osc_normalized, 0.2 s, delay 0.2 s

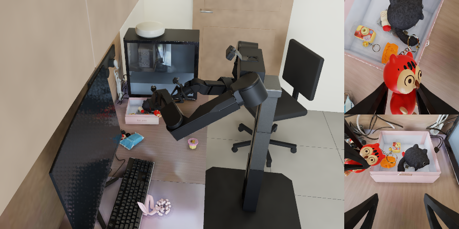R 405 -185 126, 81 11 -57, 14 -99 0, 70. L 490 -83 105, 29 -40 -87, -87 -50 -6, 39. Camera 169 1561 1217, 11 -82 -56, -99 -13 0

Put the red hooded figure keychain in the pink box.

[0.000, 0.000, 0.000, 0.000, 0.000, 0.000, -0.42, 0.151, -0.098, -0.002, -0.028, -0.036, -0.045, 1.00]
